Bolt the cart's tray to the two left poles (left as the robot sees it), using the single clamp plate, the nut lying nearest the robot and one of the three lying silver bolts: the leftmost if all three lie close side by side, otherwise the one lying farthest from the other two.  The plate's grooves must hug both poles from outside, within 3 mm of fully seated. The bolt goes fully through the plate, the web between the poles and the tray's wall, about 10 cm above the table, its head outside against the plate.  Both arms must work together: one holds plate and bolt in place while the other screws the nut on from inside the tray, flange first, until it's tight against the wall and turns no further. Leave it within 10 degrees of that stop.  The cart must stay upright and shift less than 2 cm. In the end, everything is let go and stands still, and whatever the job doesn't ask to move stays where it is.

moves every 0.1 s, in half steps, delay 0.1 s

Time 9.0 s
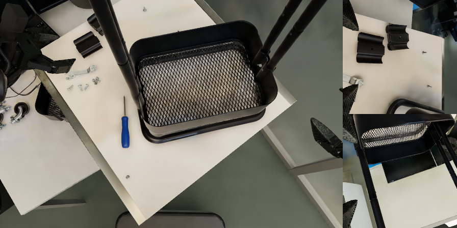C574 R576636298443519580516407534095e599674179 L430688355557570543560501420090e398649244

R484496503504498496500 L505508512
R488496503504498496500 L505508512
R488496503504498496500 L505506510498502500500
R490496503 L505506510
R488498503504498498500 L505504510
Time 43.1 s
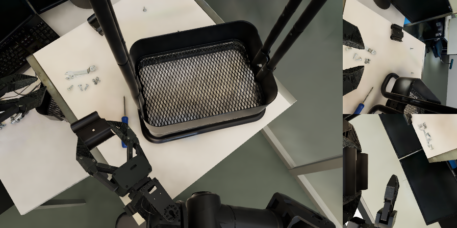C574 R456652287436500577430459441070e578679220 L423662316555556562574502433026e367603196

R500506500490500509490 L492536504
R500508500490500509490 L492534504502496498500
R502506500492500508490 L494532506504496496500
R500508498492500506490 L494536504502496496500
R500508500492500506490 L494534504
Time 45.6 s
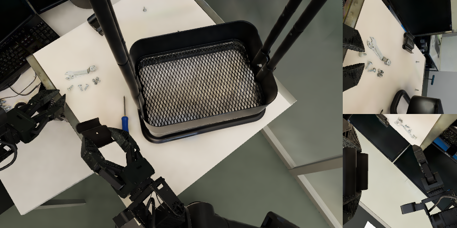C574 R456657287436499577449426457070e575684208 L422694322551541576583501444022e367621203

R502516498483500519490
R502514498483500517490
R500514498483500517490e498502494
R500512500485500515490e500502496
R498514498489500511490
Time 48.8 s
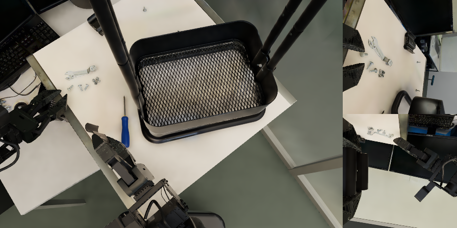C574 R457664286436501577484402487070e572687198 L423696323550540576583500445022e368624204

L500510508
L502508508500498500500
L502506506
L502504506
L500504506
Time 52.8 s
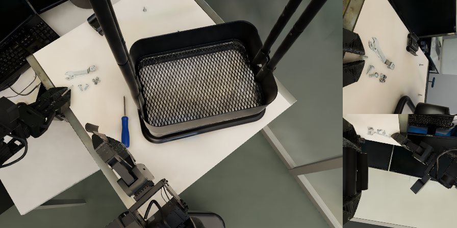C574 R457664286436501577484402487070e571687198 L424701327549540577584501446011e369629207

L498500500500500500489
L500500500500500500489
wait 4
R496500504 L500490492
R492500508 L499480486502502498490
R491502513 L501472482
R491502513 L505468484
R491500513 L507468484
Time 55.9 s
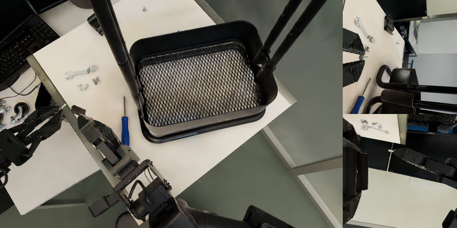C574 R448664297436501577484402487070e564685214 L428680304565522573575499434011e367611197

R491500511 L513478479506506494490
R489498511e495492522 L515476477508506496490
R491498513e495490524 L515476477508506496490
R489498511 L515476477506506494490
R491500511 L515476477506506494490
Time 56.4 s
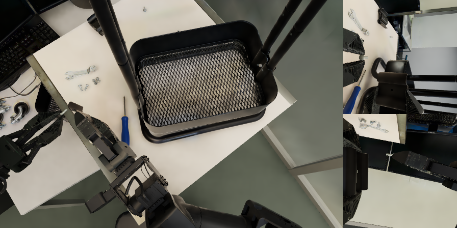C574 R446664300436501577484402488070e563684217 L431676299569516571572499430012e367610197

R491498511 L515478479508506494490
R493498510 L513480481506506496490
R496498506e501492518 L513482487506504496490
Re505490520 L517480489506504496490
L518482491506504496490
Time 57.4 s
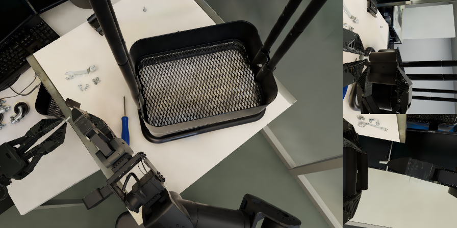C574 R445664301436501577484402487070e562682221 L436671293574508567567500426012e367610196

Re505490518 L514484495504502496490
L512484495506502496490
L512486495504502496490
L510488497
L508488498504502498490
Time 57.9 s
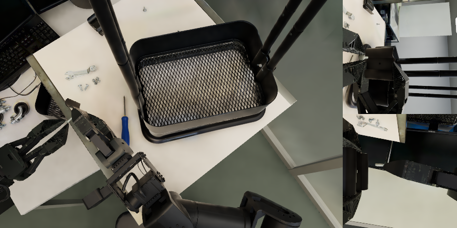C574 R444664301436500577484402487070e563681222 L438669292575505566566499425012e367611197

L506488498
Re503492516 L506488498
Re503490516 L508488498504502498490
L508486498
L508488498
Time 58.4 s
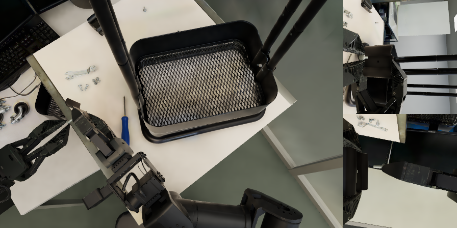C574 R444664301436501577484402487070e563680224 L438668292575505566566500425012e367611197

L508488498502504498490
L508486498
L506486500504502496490
L508486498
Re503492514 L508486498
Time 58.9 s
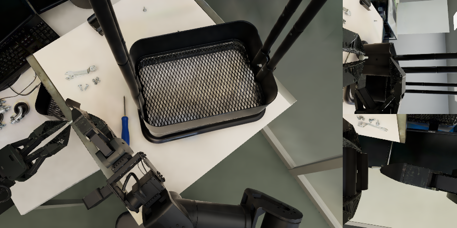C574 R445664301436501577484402487070e564680224 L439668291576503565565500424012e367611197

Re503492514 L506488498
L504490500
L504490500
L504490500
L504492500
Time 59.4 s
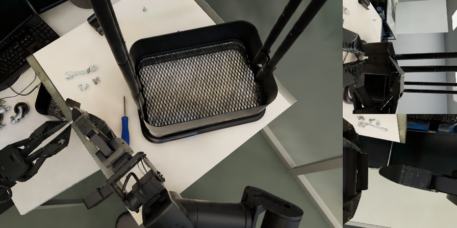C574 R445664301436501577484402487070e564679226 L440667291576503564565500424012e367611197

L502494500
hold
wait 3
L502500502
L504498504
L506498504
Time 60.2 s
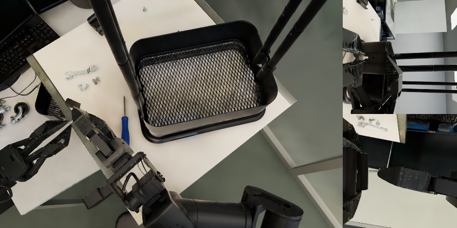C574 R445664301436501577484402487070e564679226 L440666291576502564564500424012e367611197

L506498504
L506500504
L506500504
L504500504
L504500504
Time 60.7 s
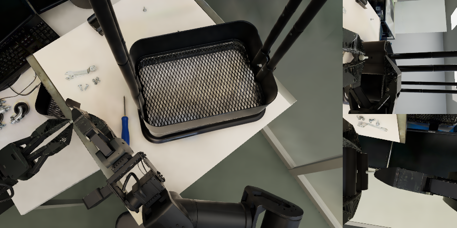C574 R445664301436501577484402487070e564679226 L441666292576502564564500424012e367611197

L504500504
L506500504
L506500504
L506500504
L504498504
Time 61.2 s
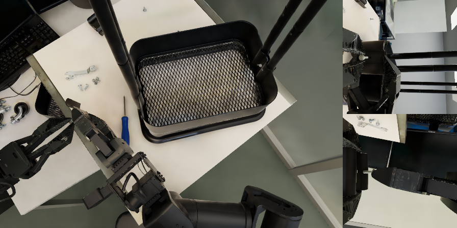C574 R445664301436501577484402487070e564679226 L442665293576502564564500424012e367612197

L504498504
L504500504
L504500502
hold
hold
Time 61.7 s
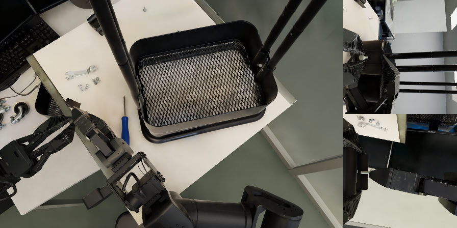C574 R445664301436501577484402487070e564679226 L443665293576502564564500424012e367612197

hold
hold
hold
L500502502
L502502504
L502502504
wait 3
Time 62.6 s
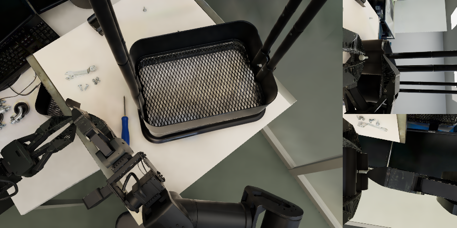C574 R445664301436501577484402487070e564679226 L444665294577502564564500423012e367612197

hold
L498500502
hold
hold
hold
hold
L502500500
L502498500
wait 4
L502500502
L504500502
L504498504
L504498502
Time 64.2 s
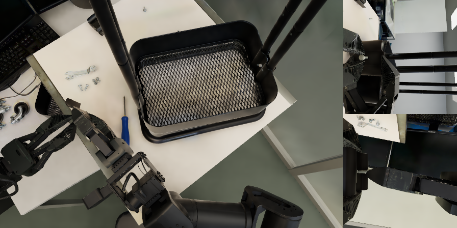C574 R445664301436501577484402487070e564679226 L444665294576502564565500424012e367613197

L504498502
L504500502
L506500504
L506498504
L506498504
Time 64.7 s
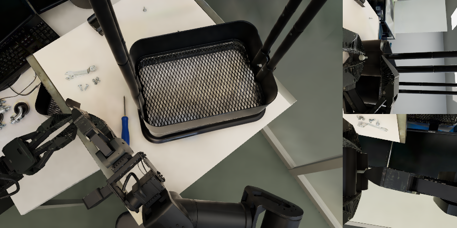C574 R445664301436501577484402487070e564679226 L445665295576502564564500424012e367613198

hold
hold
L504498502
L506498504
L506498504
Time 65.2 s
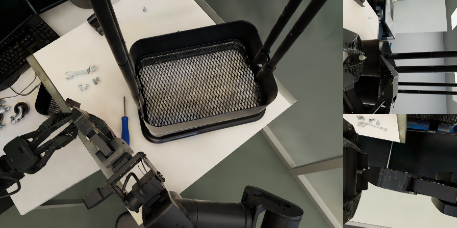C574 R445664301436501577484402487070e564679226 L446665296576502564564500424012e367613198

L504498504
hold
hold
hold
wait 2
R498500500500500500517
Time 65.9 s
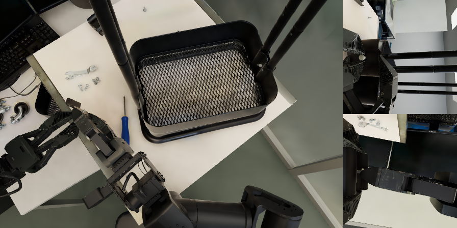C574 R445664302436501577484402487070e564679226 L446665296576502564564500423012e367614198

R498500500500500500517
R498500500500500500514
R500502500500500500507
hold
hold
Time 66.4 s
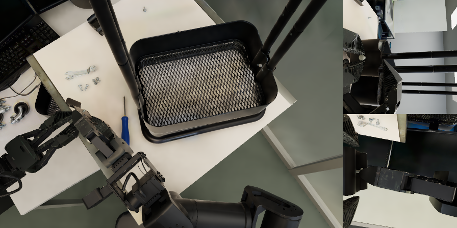C574 R445663301436500577484402487086e564679226 L446664296577502564564500423012e367614198

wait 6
R507500490
R515500481
R521500477
R523500477
R523500477
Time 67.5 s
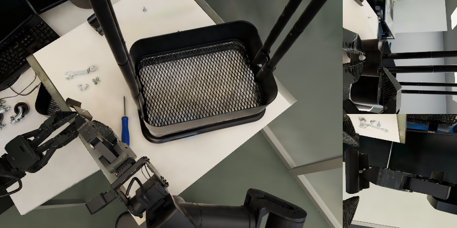C574 R448664297436500577484402487086e567679224 L446664296577502564564500423012e367614198

R521500477
R521500477
R521500477
R521502477492500496500
R521504477484500493500
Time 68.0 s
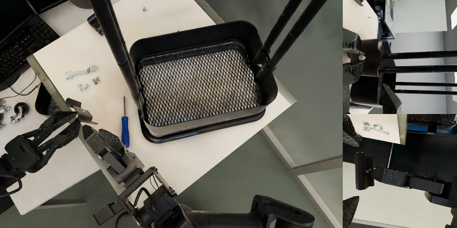C574 R452665292436503577482402490086e572680221 L446664296577502564564500423012e367614198

R521496477482498495500
R515494485488500497500
R515496485482500495500
R517500479474498494500
R515492483478498495500
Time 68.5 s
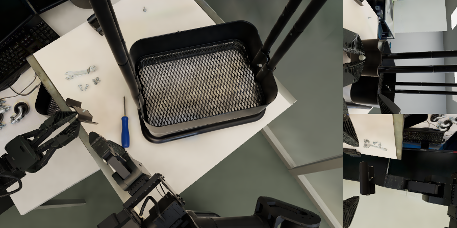C574 R456666286436522573477403508086e574679222 L446664296577502564564500423012e367614198

R515496485480500493492 L504506506500506502490
R515500479473498492492 L509512512500510504490
R513494481478498495489 L509508514500510504490
R513492485480500495484 L509506514500510502490
R515502479473500492487 L509506516498510504490
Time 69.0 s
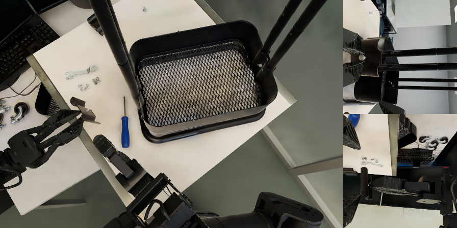C574 R460669281437542566469409528074e573678225 L448667298581505558558501419012e367617200

R511496483478498495491 L507506514498508504490
R511496483478498495487 L507504514500510504490
R515506481474500494490 L511510515500512504490
R509498483478500495492 L509506516500510502490
R509502483478498493487 L507504516500510502490
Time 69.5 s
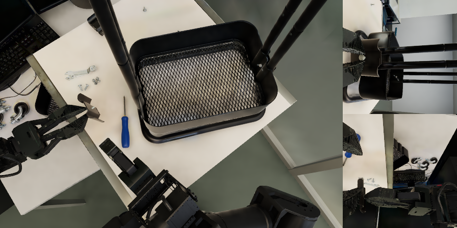C574 R463672276440560553462421547057e570676228 L450670301586508551551501414012e367621202

R511506481474498494489 L509508516498510504490
R509502487478500495492 L507506516500508504490
R509504487478500493487e492476535 L509504516500510504490
R511512483473500492489e494468542 L509510516498512504490
R509506489480500493492 L509504516500508502490
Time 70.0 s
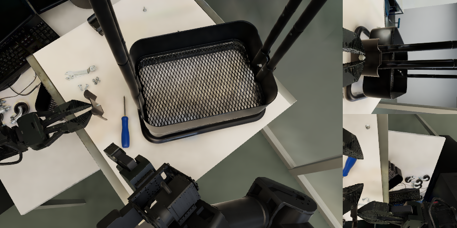C574 R466675270444575536456437564041e567673234 L452673304590513542542501409012e368626206

R507510488478498493487 L507506516500508502490
R509516485473498492490e498468534 L509510514500512504490
R510512491478500493492e504462540 L509506516500510504490
R510512495479500491488 L509504518500510504490
R509518489473500490490 L509506516500510504490
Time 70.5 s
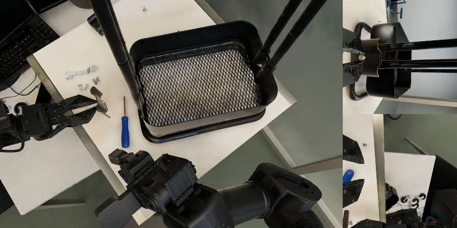C574 R468680266450585518451455575027e567666241 L455675306593516533534501406012e370632210

R508514492477500491492 L507506516500508502490
R506514494478500493500e504470526 L507506516498510504490
R506520492473498492500e508466528 L509508516498510504490
R510516501479500491500 L509504518500508502490
R506514500482500493500 L507506514500508502490
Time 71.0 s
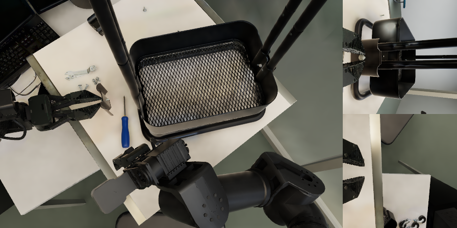C574 R470685263457590497447477582020e566662246 L457678310595519525526500403012e373637215

R504516496480500493500 L507506512500508504490
R502516496480500493500e503474520 L507504514500508504490
R502514496482500495500e507468524 L507502512500508502490
R506504508494500496500 L502500508
R504506506 L500500504
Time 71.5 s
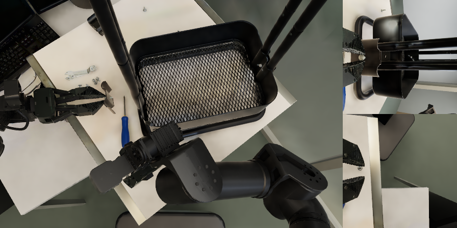C574 R470689261461590483446492584020e566658248 L458679312596521519519500402012e376640219

R502510502498500498500
R502512500e511478513
R502512498496500498500e515472517
R506506506
R504506504498500498500
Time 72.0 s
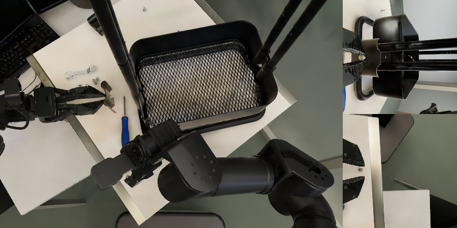C574 R470691261462590481445495584020e567655250 L458680312596521519519500402012e376640220

R502508500
R500508500496500498500e509478512
R500506498e511474513
R506502508
R504504504
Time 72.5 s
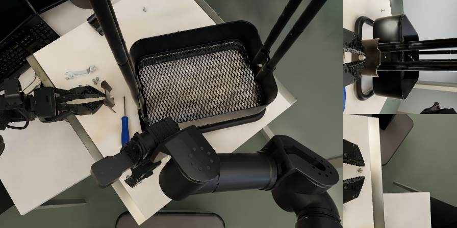C574 R470693261463590479445497584020e569652252 L458680312596521519519500402012e376640220

R502506500498502500500
R500504500e504486506
R502504500e504484508
R504502504500500498500
R502504502
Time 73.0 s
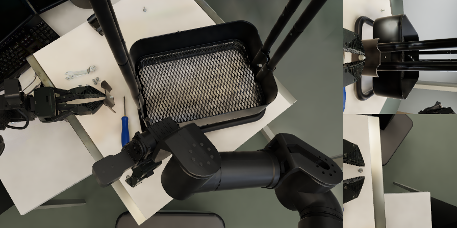C574 R471694261462590478446498584020e569651252 L458680312596521519519500402012e376640220

R502506500
R500504498498500498500
R500504498
R500504498
hold
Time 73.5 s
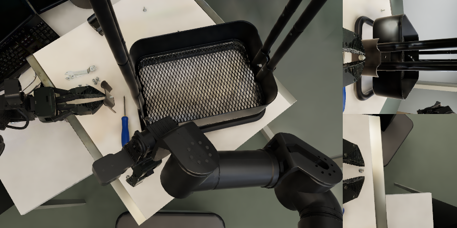C574 R471695261463590477446499584020e569650253 L458680312596521519519500402012e376640220

Re504490504
Re504490504
R502500504
hold
hold
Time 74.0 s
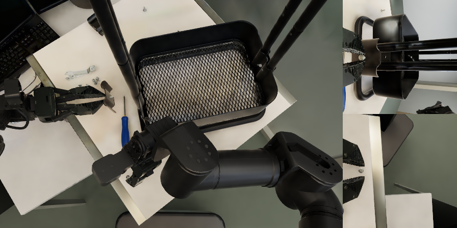C574 R471696261463590477446499584020e570650253 L458680312596521519519500402012e376641220

hold
L512498503
L522496505
L518494503
L516496503
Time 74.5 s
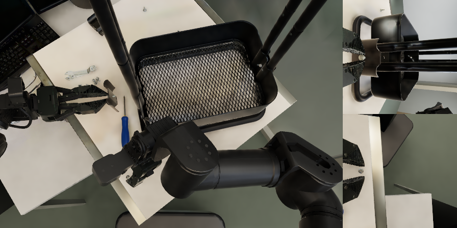C574 R471696261463590477446500584020e570650253 L461679312596521519519500402012e377641221

L518496505
L522496503
L518496503
L516496503
L516496503
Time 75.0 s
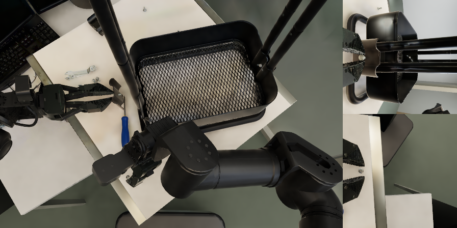C574 R471696261463590477446500584020e570650253 L465678314596522519519500402012e378642222

L516498503
L514498503
L512498501
L512498501
L510498501
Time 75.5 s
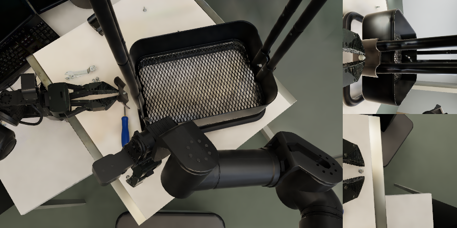C574 R471696261463590477446500584020e570650253 L468678314596521519519500402012e378642223

L510498501
L508498502
L508498502
L506498502
L506500500
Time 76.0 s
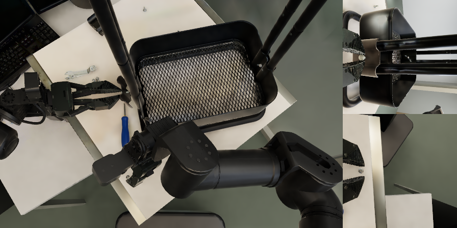C574 R471696261463590477446500584020e570650253 L470678315596521519519500402012e379643224

L506500500
L506500500
L506500502
L506500502
L506500502
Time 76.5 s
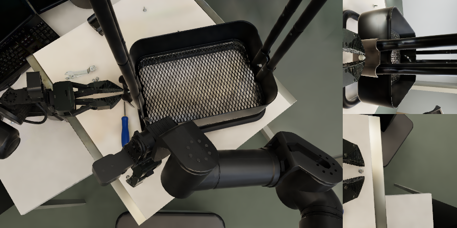C574 R471696261463590477446500584020e570650253 L471677315596521519519500402012e379643224

L506500502
L506498500
L506498500
L506500500
L506500502
